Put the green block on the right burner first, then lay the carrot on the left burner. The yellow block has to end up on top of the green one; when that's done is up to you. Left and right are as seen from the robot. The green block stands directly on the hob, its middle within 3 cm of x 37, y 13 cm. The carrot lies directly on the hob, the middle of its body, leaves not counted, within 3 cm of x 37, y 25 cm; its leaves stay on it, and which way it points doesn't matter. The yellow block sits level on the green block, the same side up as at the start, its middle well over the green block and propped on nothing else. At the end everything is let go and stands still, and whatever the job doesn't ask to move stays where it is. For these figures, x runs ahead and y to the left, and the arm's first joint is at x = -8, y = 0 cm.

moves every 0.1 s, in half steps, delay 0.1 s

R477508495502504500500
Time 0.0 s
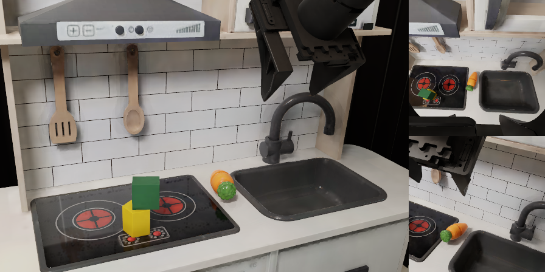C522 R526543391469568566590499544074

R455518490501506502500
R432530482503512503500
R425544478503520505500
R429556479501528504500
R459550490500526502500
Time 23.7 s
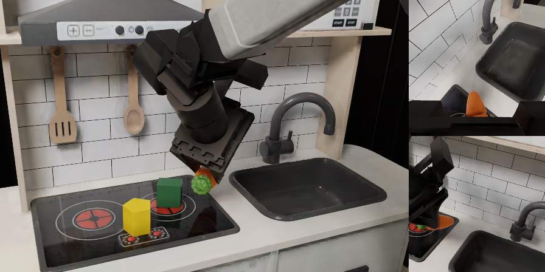C522 R498576404523566571586520454036

R453418456509504506500
R458440459507506504500
R451456462508508502500
R433460462510508502500
R436470467510506502500
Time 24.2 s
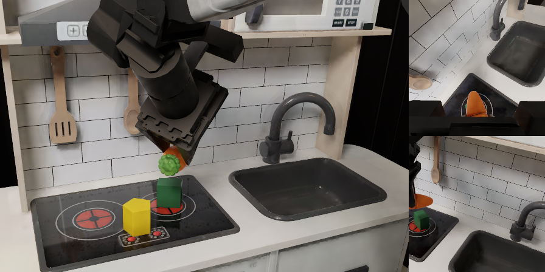C522 R486568396521567572586522455036

R437480463508506502500
R440482466508508500500
R428480467510508502500
R441478472510506502500
R443492470510506502500
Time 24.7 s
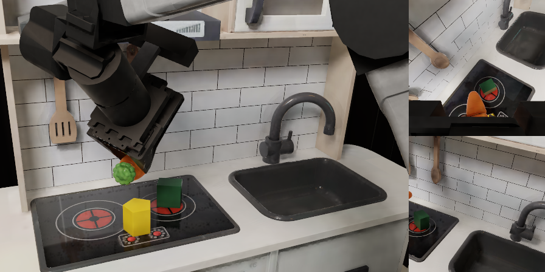C522 R472570389521567571587521455036

R444504477510506502500
R433516478512506503500
R447508481510504502500
R458514488509504504500
R469510499511504505500
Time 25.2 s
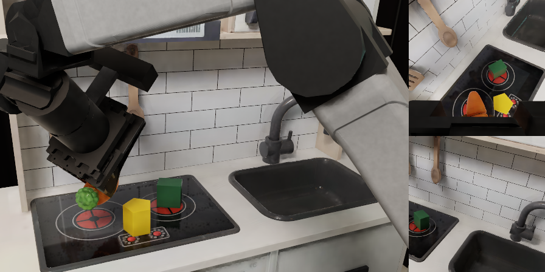C522 R463578385523567571587519454036

R468512505513504507500
R465514508512504509500
R463508510514502511500
R463494510514502511500
R465490510514502511500
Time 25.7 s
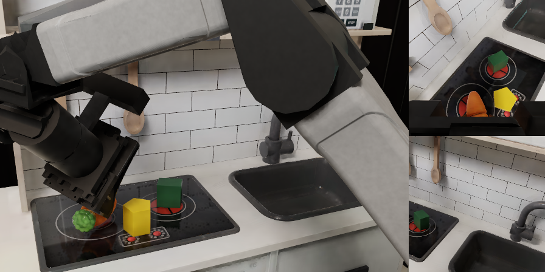C522 R462585385525567570586517453036

R469492509514502511500
R469492511514502511500
R469492511516502512500
R471496510514502511500
R475502511512502509500
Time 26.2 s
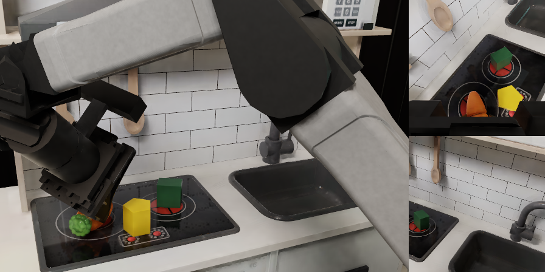C522 R461587386524567570586519453036

R477502509513502507500
R480500506511502507500
R483500502509500504500
R485500501509500504500
R485500501507500504500
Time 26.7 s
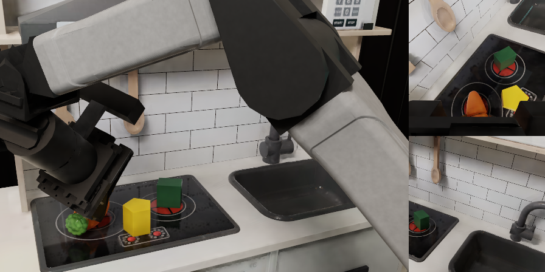C522 R460587387523566572586521453036

R486500499507500504500
R488500499505500503500
R488500497
R491500496
R493500496
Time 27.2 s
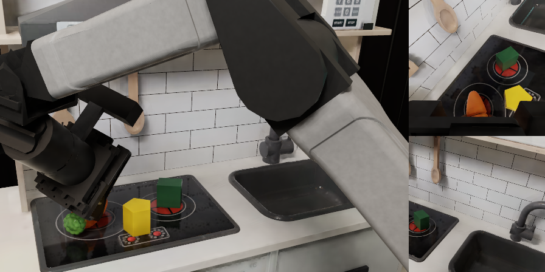C522 R459587388522564574585524454036

R497500497
hold
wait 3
R500506498
R503514497497500497500
R503514497497500497527
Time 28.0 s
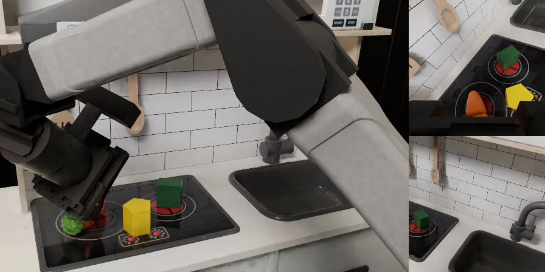C522 R458587388522563574585525454036

R503514497497500497527
R502512499497500497519
hold
hold
R500496498
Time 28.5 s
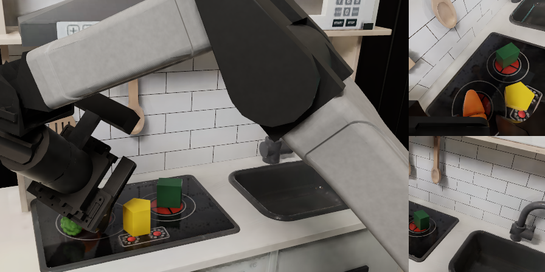C522 R458590387523564574586523453062

R500494500
R500494500
R502474492
R504452484
R509422471499492496500
R511390462501482494500
R518372457504472493500
R526356459506462491500
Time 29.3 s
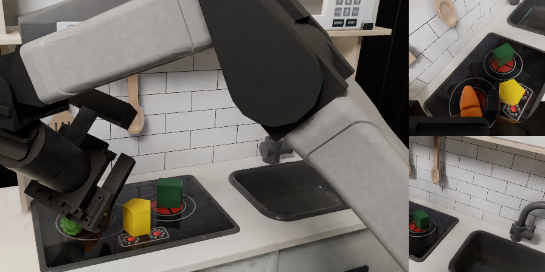C522 R459585382522564573589518458062

R543366459507456487500
R550388460510454484500
R558420464512452482505
R559440467512452484505
R554472488516450485505
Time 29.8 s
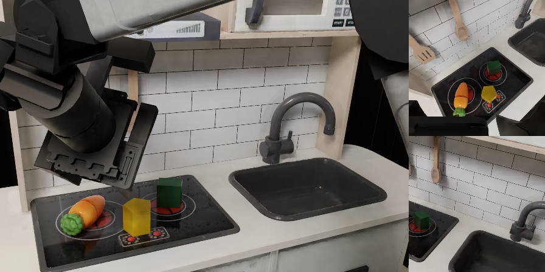C522 R472570372509563577598507483067

R539490507516454491500
R516492518515464497500
R494492527514468501500
R487488538515472506500
R493486539515476508500
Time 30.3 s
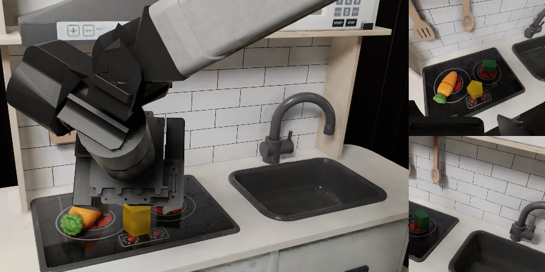C522 R479577371497560580600498506067

R497482538513480505500
R491470531512486509500
R489466528512490511500
R492468527510492511500
R498472526508496508500
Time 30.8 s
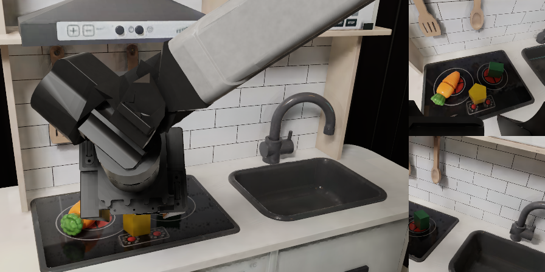C522 R478580374490558580599497515067

R499476529509498506500
R502480527507498506500
R502484525507498504500
R506486520506498501500
R507486516
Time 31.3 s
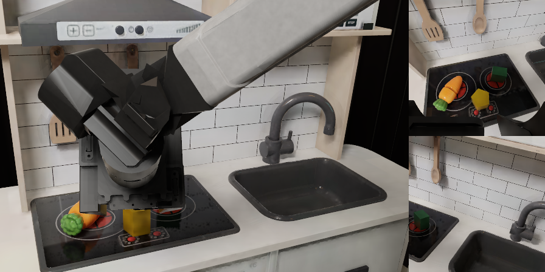C522 R477580377487557581599500516067

R507488512
R509488512
R509488512
R510488511
R504486507
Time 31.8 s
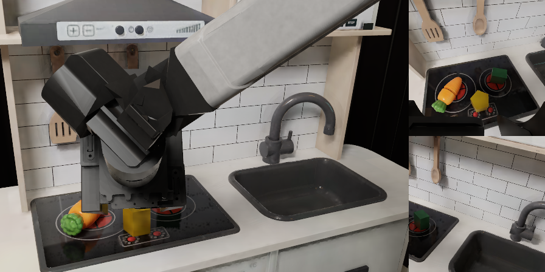C522 R478580378487556582599498517067

R501486504
R500484502
R500486502
R500490502
R500496500
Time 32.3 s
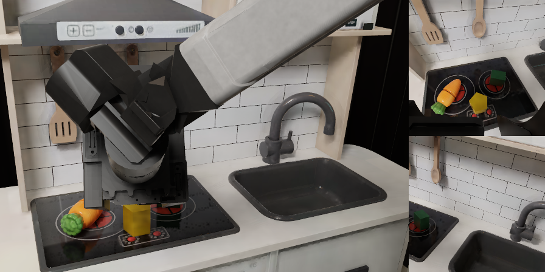C522 R478578378486555582599499517067

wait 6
R496506518500504500500
R492510535500506500500
R486532552500508500500
R477552562500508500500
R477562546
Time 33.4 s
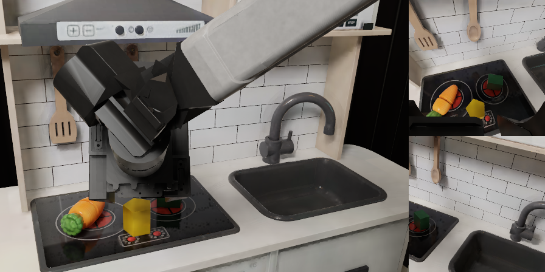C522 R478581384490555583599500512067

R480560526
R479534511500496502495
R480524506500496502495
R487524501498496500491
R490528500497496497491
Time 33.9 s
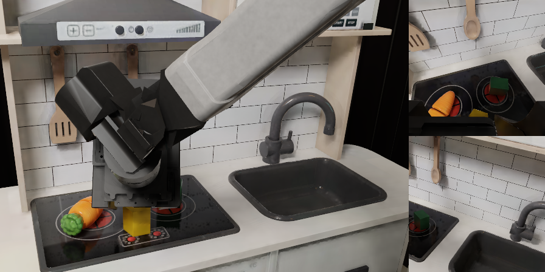C522 R477585388491554584599501510061

R492530498495496495491
R495530497495496495491
R495526497495496495491
R494514499499496498491
R496510499499498498491
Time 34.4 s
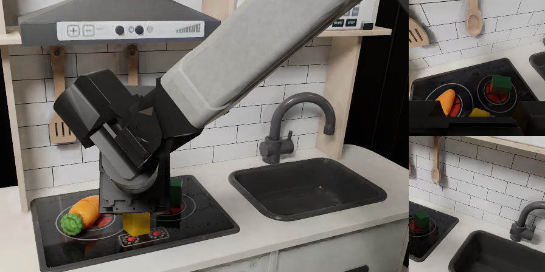C522 R476588387491555583599499512038

R498504500498498500491
R499502498498500500491
R500502498498500500495
R500502498498500500495
R504480491498498500495
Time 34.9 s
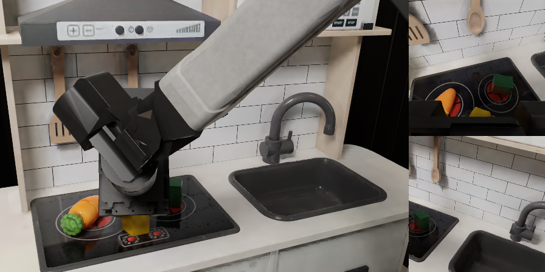C522 R476588388490555583599499512035

R506460483498498500505
R515418479500486500500
R524376477502476500500
R529370509507470504500
R533388545509470506500
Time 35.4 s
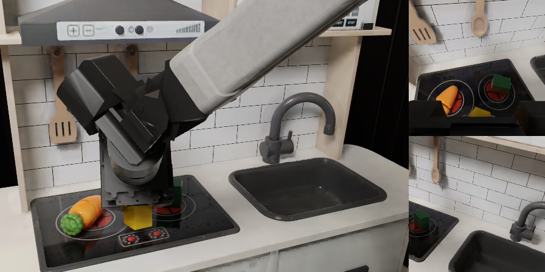C522 R477577385482556581598500522035

R540432565508472502500
R534474565507472497500
R517484551506472499500
R501480541509474504500
R495480538511478507500
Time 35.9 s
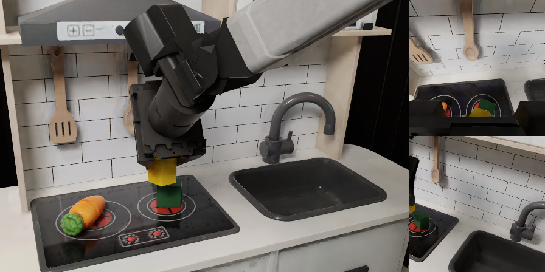C522 R484573398472556578594500534035

R497486532509482506500
R499490522507488504500
R500498516506492501500
R501502513506494501500
R505504515506496501500
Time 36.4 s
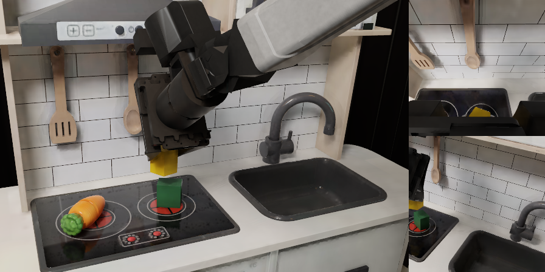C522 R484572403465555576591501542035

R508504518506500501500
R510506519506500501500
R509504516506500501500
R508500510506500501500
R506496508506502501500
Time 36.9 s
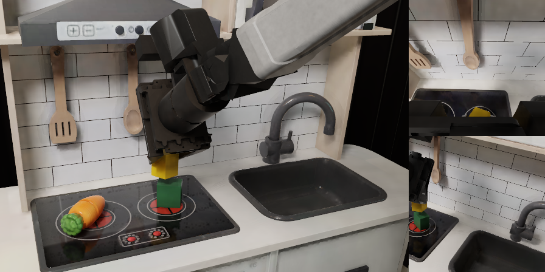C522 R484575405464555576590501543035

R507492506505502503500
R505492503505502503500
R507494504
R507494504
R507492504
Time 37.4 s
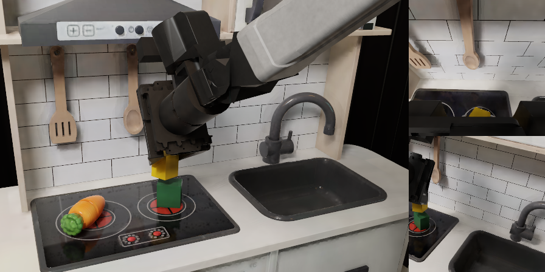C522 R485575405463554576590501543035

R505488505
R501486504
R501486502
R502488500
R502490500
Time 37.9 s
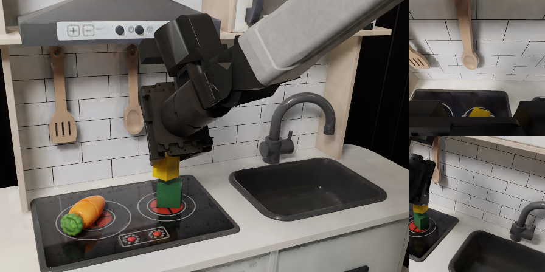C522 R485575406463553576590501543035

R502490500
R508502502499502498500
R514514503497504495500
R514522503496504493500
R512530501494504492500
R509530498494502492500
R507530497494502492500
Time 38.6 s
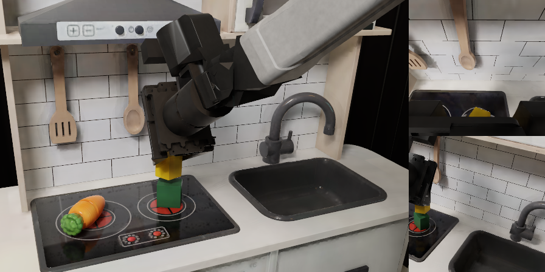C522 R486575406464553577591501542035

R507530497494502492500
R507530497494502492500
R507530497494502492539
R507530497494502492539
R507528497494502492528
R505526497493500494507
R503518497495500495500
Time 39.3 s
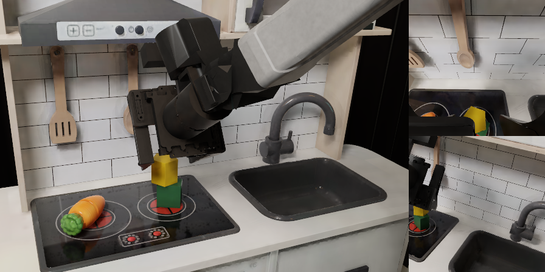C522 R486578406466555576591500541074

R503508497
hold
R509482478
R518466459
R532438425
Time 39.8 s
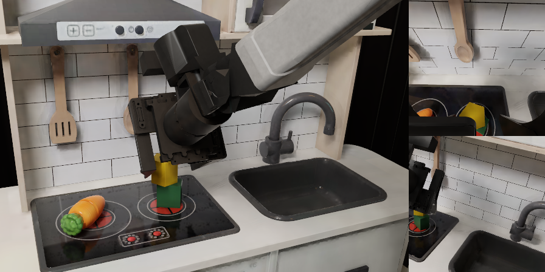C522 R488580405468558575591498541074

R540408400
R528402406506498508500
R519416420504500509500
R514460450499502506500
R514494466495504503500
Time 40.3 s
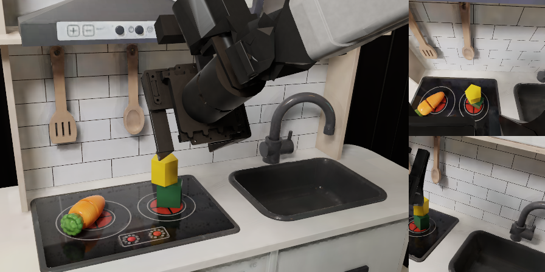C522 R494564392466554577591497542074

R508506475494502501500
R503502478
R498492483499500506500
R495488485500500508500
R495488486500500508500
